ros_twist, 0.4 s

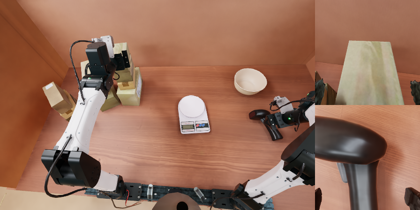R 347 -465 71, 29 8 -95, 30 -95 1, 87. L 503 271 355, 92 12 -37, 13 -99 0, 92. Camera -3 3 822, 49 12 -86, 7 -99 -9

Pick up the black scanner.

right_twist: {linear: {x: -0.002, y: 0.002, z: -0.056}, angular: {x: 0.00, y: 0.01, z: 0.00}}
right_gripper: {position: 0.086}
left_twist: {linear: {x: 0.041, y: -0.001, z: -0.027}, angular: {x: 0.00, y: -0.02, z: -0.01}}
left_gripper: {position: 0.092}
